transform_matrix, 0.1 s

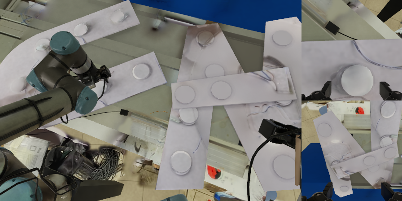R 372 -344 419, 49 -1 -87, 2 100 0, 87. L 468 283 58, 2 1 -100, -62 78 0, 87. Camera 198 -141 870, 31 20 -93, 33 -94 -9
right matrix: -0.873 0.018 0.487 0.372 0.015 1.000 -0.010 -0.344 -0.488 -0.002 -0.873 0.419; gripper: 0.087
left matrix: -0.782 -0.622 0.019 0.468 -0.622 0.783 0.011 0.283 -0.021 -0.003 -1.000 0.058; gripper: 0.087

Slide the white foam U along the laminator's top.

left matrix: -0.760 -0.650 0.000 0.473 -0.650 0.760 0.000 0.280 0.000 0.000 -1.000 0.043
